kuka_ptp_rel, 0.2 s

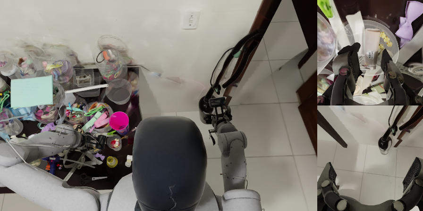R joints -88 -78 92 -126 -76 -4 64, 461 -236 195, 80 14 -58, 18 -98 0, 121. L joints 160 24 -117 -97 72 -22 3, 330 375 32, 16 -26 -95, -97 16 -20, 32. Camera -29 -1 1345, 41 2 -91, 2 -100 -2

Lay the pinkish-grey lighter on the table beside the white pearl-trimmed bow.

L: PTP_REL {A1 0.03, A2 3.95, A3 1.72, A4 2.35, A5 -2.94, A6 -0.42, A7 1.22}
L: GRIP(28.5)
